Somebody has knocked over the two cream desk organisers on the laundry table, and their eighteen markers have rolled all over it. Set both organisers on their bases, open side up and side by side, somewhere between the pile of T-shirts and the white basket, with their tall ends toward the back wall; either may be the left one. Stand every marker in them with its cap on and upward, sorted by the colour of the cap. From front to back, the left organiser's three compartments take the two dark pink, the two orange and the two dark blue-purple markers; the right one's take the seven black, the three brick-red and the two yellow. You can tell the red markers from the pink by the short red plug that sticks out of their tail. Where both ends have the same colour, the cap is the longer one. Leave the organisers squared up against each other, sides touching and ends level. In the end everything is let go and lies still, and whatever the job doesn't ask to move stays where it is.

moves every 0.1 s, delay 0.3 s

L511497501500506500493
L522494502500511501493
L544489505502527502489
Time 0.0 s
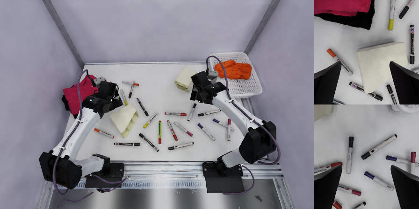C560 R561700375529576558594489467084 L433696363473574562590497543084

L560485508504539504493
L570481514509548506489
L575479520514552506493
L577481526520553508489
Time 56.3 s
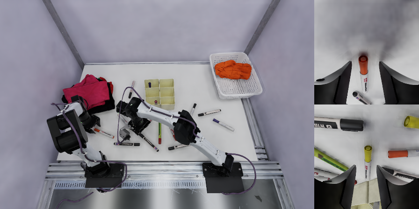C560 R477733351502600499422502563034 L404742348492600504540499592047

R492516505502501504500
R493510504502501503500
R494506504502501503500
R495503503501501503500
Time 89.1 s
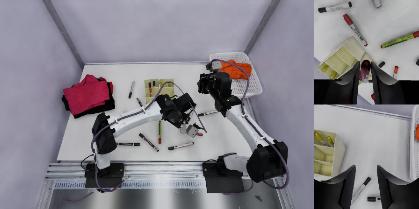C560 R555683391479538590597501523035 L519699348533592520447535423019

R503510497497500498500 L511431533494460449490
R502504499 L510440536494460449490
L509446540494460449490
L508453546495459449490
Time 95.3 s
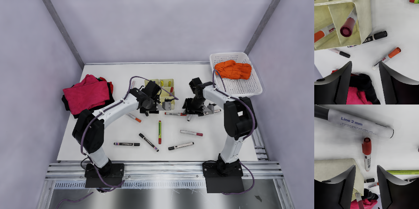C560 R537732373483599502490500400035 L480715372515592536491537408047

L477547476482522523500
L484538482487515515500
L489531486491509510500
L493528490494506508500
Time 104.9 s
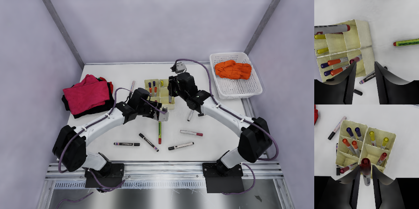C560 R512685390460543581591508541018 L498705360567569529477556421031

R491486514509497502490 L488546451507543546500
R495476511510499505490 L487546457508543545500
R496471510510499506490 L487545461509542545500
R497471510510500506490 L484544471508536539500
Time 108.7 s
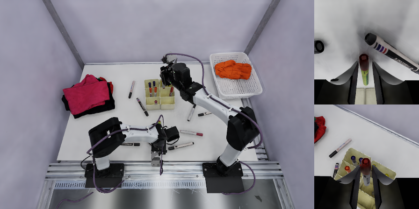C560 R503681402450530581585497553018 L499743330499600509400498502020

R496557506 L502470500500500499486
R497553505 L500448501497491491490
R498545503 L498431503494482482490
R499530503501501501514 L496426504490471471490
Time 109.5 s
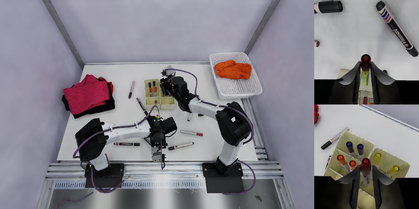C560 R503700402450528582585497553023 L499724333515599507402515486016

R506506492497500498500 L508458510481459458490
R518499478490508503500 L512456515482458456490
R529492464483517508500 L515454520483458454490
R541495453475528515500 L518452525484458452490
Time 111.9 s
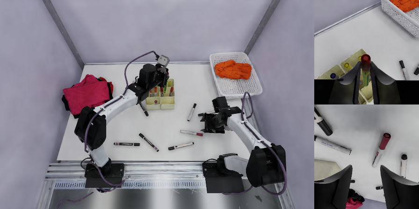C560 R560727345489598518492517402047 L510681401558529576580495441016

R499529489493504502500 L502472505507500494490
R501526489493503501500 L501480503505500495490
R502524487493503500500 L500488501503500497490
R502519487493503500500 L500495499
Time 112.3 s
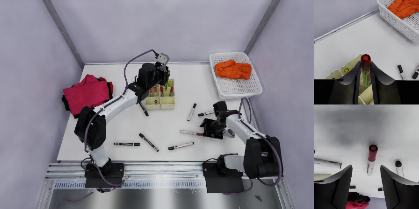C560 R560736342484598510484507402047 L511676402560523577580495440016

R502515485492503500500 L499499498
R502513484491503500500 L498501498
R503512482491502500500 L498501498
R503512481490502500500 L498502498
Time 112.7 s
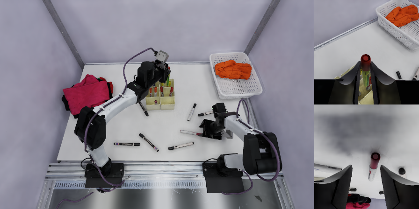C560 R559739343483598511483508402047 L512672403561517578579494439016

R503512481490502499500 L498501498
R503510483491502499500 L498501498
R502507486493502499500 L499502498
R502503490495501500500 L499503499
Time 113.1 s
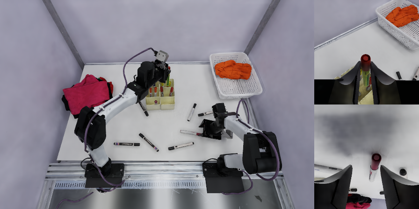C560 R559740343483598511483508402047 L512672403561517578579494439016

R501502494497501500500 L499505499
R501500497 L499506499
L499506500
L499506500
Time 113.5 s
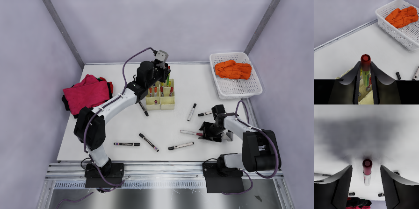C560 R560742340483598505481502402047 L512671403561516578579494439016

L500504500
L500504500
L500504500
L500504499
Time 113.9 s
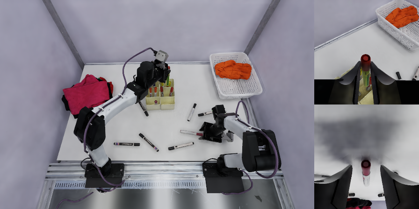C560 R560742339483599504481501402047 L512672403561517578579494439016

R499500501501500500460 L500516500
R500499501501500500460 L500528500
R500499500500500500465 L501540500
R500499500500499500486 L502541503
R500486500500499500487 L504540506504500498490
R499473501501499500487 L505542508505500498490
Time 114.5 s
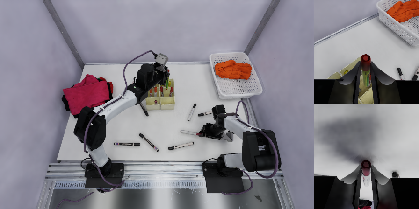C560 R560742339483599504481501402014 L511679402560521577579494440016

R481459502507489496490 L506546509504500498490
R463449506515479493490 L505547508504500498490
R448449505521468488490 L504542507
R448454506523465484490 L504535507503500499490
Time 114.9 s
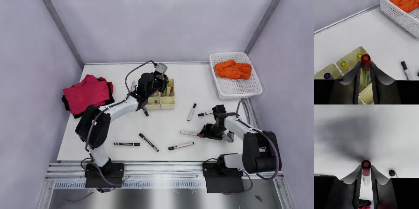C560 R560740338483599503481500402014 L510691401560521577579494440016

R453457512526466481490 L505516507504500498514
R455457518529466479490 L505504506504500498510
R455457523531465477490 L504500505504500498509
R455457527533464476490 L503502504
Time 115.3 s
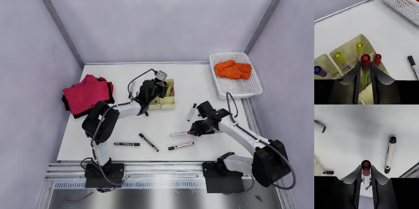C560 R542725337487598516518518403014 L510705401560522577580494440016

R455455531535464475490 L500494500
R455453534537464474490 L497485496
R455450537539465473490 L473478495
R454449540541465472490 L450470494
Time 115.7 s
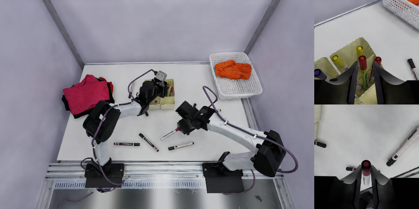C560 R525713340492593537557535425014 L511703402560518578579494440026

R453446546543467472490 L426476502493496506505
R450442552545468472490 L416488510486492511505
R450437559547471473490 L419516513473489518510
R449433564548473473490 L424537515463487522507
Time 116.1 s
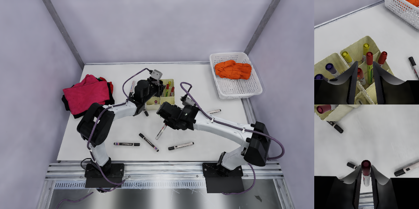C560 R510703346493579561587534465014 L501698401559518579581493441026

R452431572547477475490 L431555515455485524511
R453429577546481477490 L433573514449482524507
R462434581537488485490 L439597510443481524510
R472438584528495493490 L442609503440480522506
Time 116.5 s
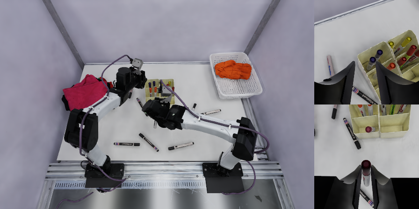C560 R495693359487557581599513507014 L475694409543537582590494456037

R481449569520499499490 L455599494449484518500
R483461551514499503490 L466584487460487513500
R486473526510498504490 L479560479473492509500
R487478513508498504490 L489540483485495505500
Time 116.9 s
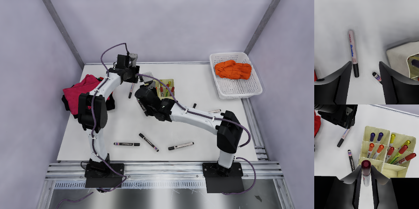C560 R485683381483536592597490522014 L458716421519576562597496476048

R490477509507499505490 L494527489492497503500
R491475508507499506490 L496525494496498502500
R491476508507500507490 L497527495496498502500
R491476508506500507490 L497528496497498502500
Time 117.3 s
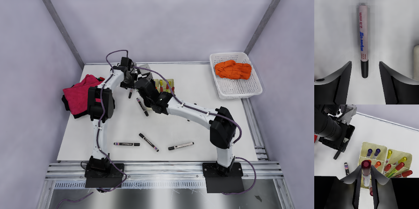C560 R483681388483532593596486523014 L452734418508591541599499484048

R493478507506500507490 L497522497497499502500
R495484505505500505490 L497519497497499502500
R498492503503500503490 L497515497497499502500
R500497502 L497515497496499502500
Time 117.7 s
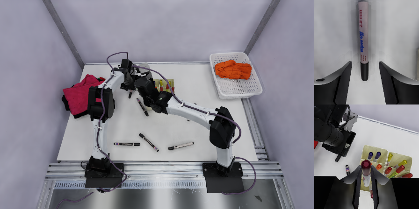C560 R482678389481530594597488523014 L452738417508591541599498485048

L497515496496499502500
R502502500 L497515495496499502500
R502502500 L497513496496499502500
R501502499 L498507497
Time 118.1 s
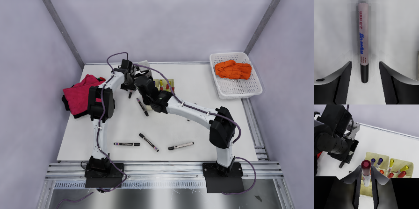C560 R481675390480525595597491523014 L452738418508591541599498485048

R501503499 L498502498
R501503499 L499498499
R501502499 L499498499
R501502499 L499498499
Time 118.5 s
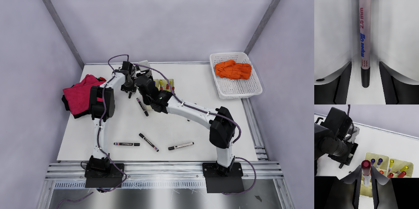C560 R481675391480525595597491523014 L451742417506592539599500485048

R501502499 L499498499
R501502499
R501502499 L501498501
R501502499 L501498502
R501502499 L501498503
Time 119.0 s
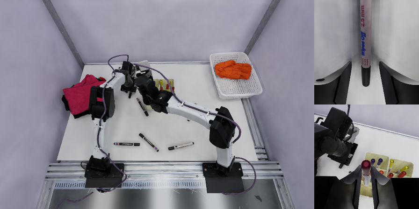C560 R481675391480525595597491523014 L451742416505593538599500486048

R501502499 L501499502
R501502499 L501499502
R501502499
R501502499
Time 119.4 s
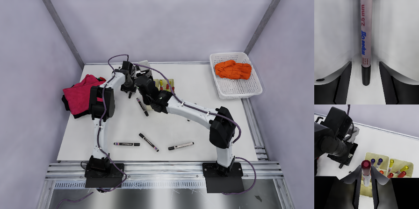C560 R481675391480525595597491523014 L451742416505593537599500486048

R501513500
R501523500
R500533501
R498533502
R495531504503501505490
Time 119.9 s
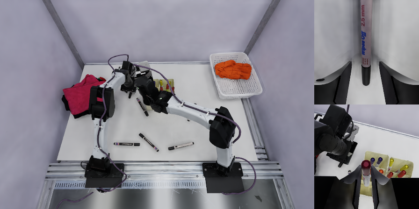C560 R481677390480527594597489523014 L451742416505593537599500486048

R493532505503501506490
R492534506503501506490
R493537506503501505490
R494536506503501506490
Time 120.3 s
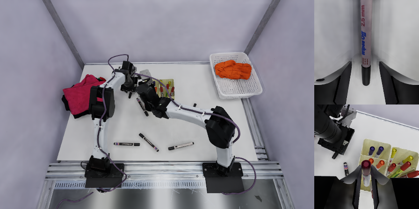C560 R483690389481529594596487523014 L451742416505593537599500486048

R494533506504501506490
R494524506504501506490 L500500501501500500460
R494517506504501506490 L500500501501500500460
R494505506504501506514 L500500500501500500465
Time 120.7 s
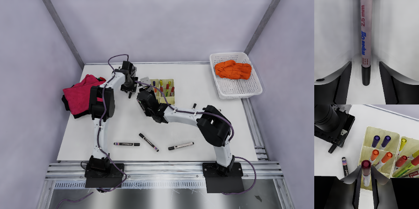C560 R483704389481530594596486524014 L451742416505593537599500486048

R495499505504501506510 L500500499500500500486
R496496505503501505509 L500487498500500500486
R497498504502501504500 L499473497499500500486
R499490500 L491453480
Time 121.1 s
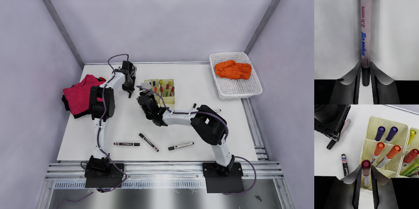C560 R482711389481529594596487523019 L451742417506592539599500486015

R500481497 L483436463
R516468490500501502500 L481436435499499500490
R533455484499501503500 L482439418500497500490
R556448484497501504500 L499462415497482500490
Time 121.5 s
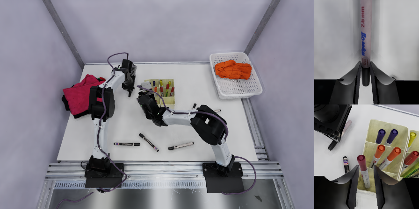C560 R481710390480527594597489523024 L451738416505592538599500486015

R571448490497500505500 L514487421494466499490
R579462498495500504505 L530513434495452499490
R580480500492498502505 L540530438496446500490
R575493499490496500507 L542536448499451502490
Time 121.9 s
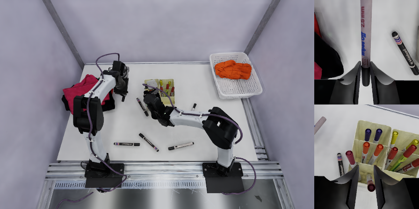C560 R492700386481528594597490522024 L446721396503592540600499494015

R572497497490494500500 L539534461504457502490
R571496497490493500505 L521532477506470503490
R570495497491492500500 L505536488504479503490
R562495496492491500500 L494532496502487503490
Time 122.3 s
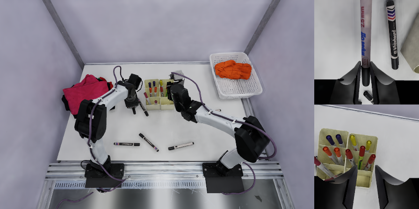C560 R521691389485532594598496517030 L461729378488594533594500533015

R555497495492491499500 L490526500502491503490
R536500493493490499500 L491515500502494503490
R522501492494490499500 L491508498501496503490
R505499493496490499500 L490506496500497504490
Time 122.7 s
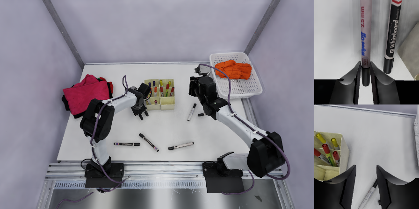C560 R548687391487537592599499514034 L467739373483593533587499549015

R496496494498491500500 L489506494499497504490
R493493496500493500500 L488506493499498505490
R494490497501495500500 L488506493498498505490
R495489499502496500500 L490505493498498504490
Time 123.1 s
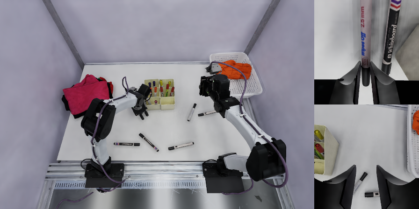C560 R558689390484543589598499518034 L468740375483592535586497551015

R496488499503497500500 L493502496499499503490
R497487500503497501500 L495502496
R498488501503498501500 L497501496
R498491502 L499500497
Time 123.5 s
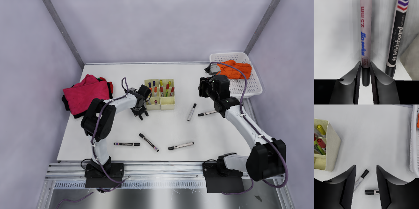C560 R557690389481545587598500521034 L466741374480592535585499552015

R500496502 L499500497
L500500498
hold
hold
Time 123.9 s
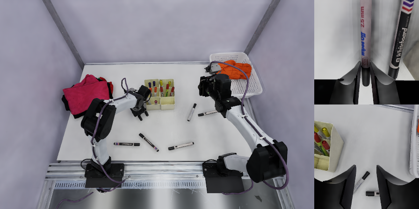C560 R556687389479543588597500523034 L465741374479592534585500553015

hold
hold
hold
L501499500500500499514
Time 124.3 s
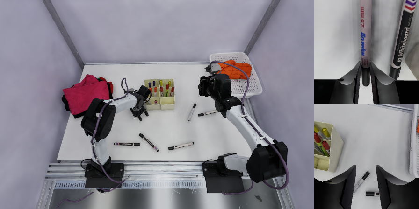C560 R556687389479543588597500523034 L464741373478592533585501553015

L501499500500500499514
L501499500500500499513
hold
L501487500
L501474500
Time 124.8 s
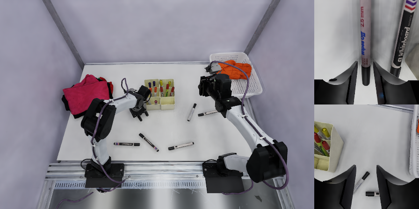C560 R556687389479543588597500523034 L464742373478592533585501553027

L484456493
L470437489503500498500
L452425482504500498500
L441426474503501498500
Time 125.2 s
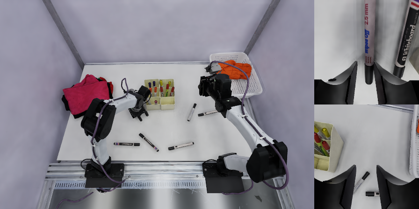C560 R556687389479543588597500523034 L463741371477592531585504553028

L452450470495515504500
L467471471487529509500
L489490479482544514500
L501495487481553515500
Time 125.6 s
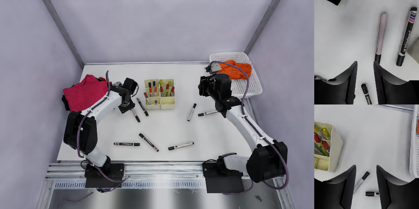C560 R556687389479543588597500523034 L449718369478590537583497556028

L508495497484558515505
L512496501485560515505
L514498503485561514506
L515498506485561514500
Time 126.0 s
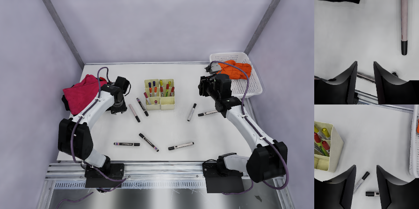C560 R556687389479543588597500523034 L442714363478593531596515525028

L516499508486562513500
L518500508487562512500
L520502508487562512500
L522502509487562511500
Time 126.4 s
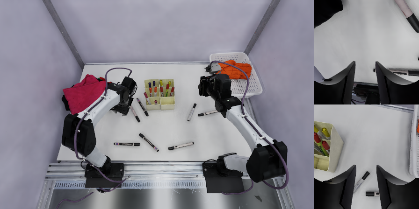C560 R556687389479543588597500523034 L445715362480594527590528468035

L524504510488562511506
L525505511488562510506
L527506512488562509506
L529508512488562509500
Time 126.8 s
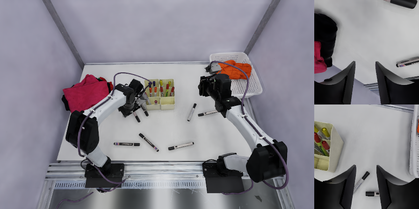C560 R556687389479543588597500523034 L449717363482596523554529421035

L532510513489563509500
L535511513489563508500
L538513514489563507500
L540516514489563506500
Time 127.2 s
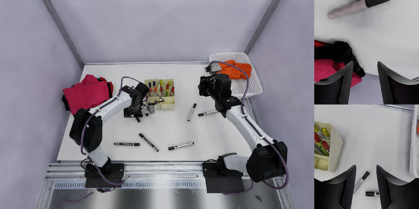C560 R556687389479543588597500523034 L454719365483597520500520402042

L546519516489563505500
L551520517490563504500
L556524518493548501500
L559527519497532498500
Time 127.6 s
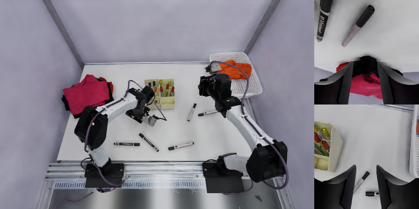C560 R556687389479543588597500523034 L461724367484597516446505416042

L546526515499518496500
L532525511501510495500
L520521508501505495500
L515520505501504495500
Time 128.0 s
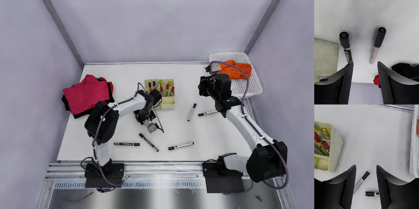C560 R556687389479543588597500523034 L473733370485598514416495446042

L510522501499503496500
L507522498498503497500
L508515498498503497500
L509510499499503497500
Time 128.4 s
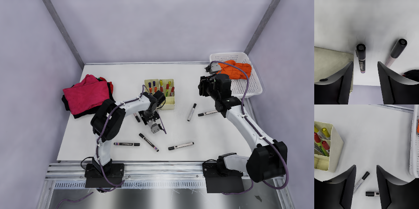C560 R556687389479543588597500523034 L478738373488598516414497450042

L508508498498502497500
L507507497498502498500
L506507496498502498500
L506507496498502498500
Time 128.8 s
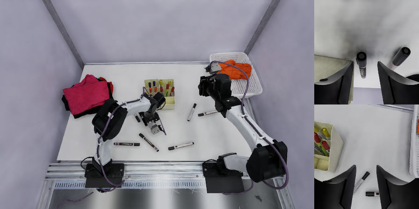C560 R556687389479543588597500523034 L478741373488598516413498450042

L505506497498502498500
L504505497
L503503498
L502501498
